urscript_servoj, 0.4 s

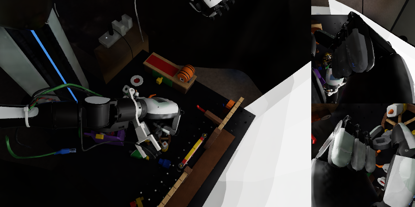R joints -17 -80 76 -131 16 23, 508 -27 56, 0 0 -100, -40 -91 1, 14, tips 38 91 68, 39 52 72, 24 75 5, 40 72 -8, 55 71 -20. L joints -34 -43 51 37 76 57, 413 306 237, -20 -3 -98, 98 -8 -20, 0, tips 20 -84 76, 18 -57 77, 14 -73 18, 31 -74 7, 48 -74 -3. Camera 628 -214 665, -28 38 -88, 80 59 0
servoj([-0.2907, -1.3927, 1.3218, -2.2811, 0.2756, 0.4073]) # right
rq_move(218) # right
set_thumb([0.038, 0.091, 0.068]) # right
set_index([0.039, 0.052, 0.072]) # right
set_middle([0.024, 0.075, 0.005]) # right
set_ring([0.040, 0.072, -0.008]) # right
set_little([0.055, 0.071, -0.020]) # right
servoj([-0.5859, -0.7526, 0.8870, 0.6376, 1.3211, 0.9983]) # left
rq_move(255) # left
set_thumb([0.020, -0.084, 0.076]) # left
set_index([0.018, -0.057, 0.077]) # left
set_middle([0.014, -0.073, 0.018]) # left
set_ring([0.031, -0.074, 0.007]) # left
set_little([0.048, -0.074, -0.003]) # left

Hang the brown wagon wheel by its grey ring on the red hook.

servoj([-0.2431, -1.3649, 1.2816, -2.4133, 0.2924, 0.5436]) # right
rq_move(255) # right
set_index([0.039, 0.051, 0.073]) # right
